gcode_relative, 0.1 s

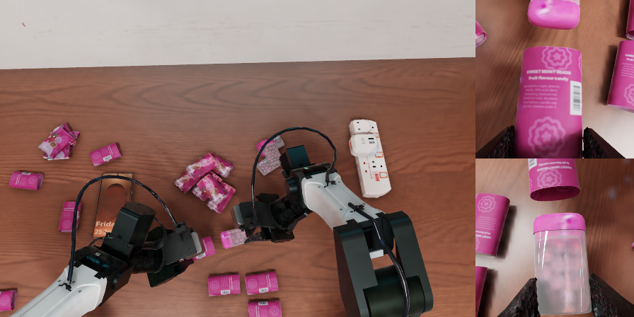R 266 -76 68, -20 67 -71, 96 27 -2, 35. L 227 61 65, 18 -57 -80, -95 -30 0, 42. Camera 53 -43 920, 42 -2 -91, -3 -100 0

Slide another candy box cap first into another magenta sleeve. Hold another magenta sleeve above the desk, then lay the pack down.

T1 G91 G1 X0.0 Y0.0 Z0.0 A0.0 B0.0 C0.0 S30.3
T2 G91 G1 X-0.2 Y-0.2 Z0.3 A0.0 B0.0 C0.0 S36.4
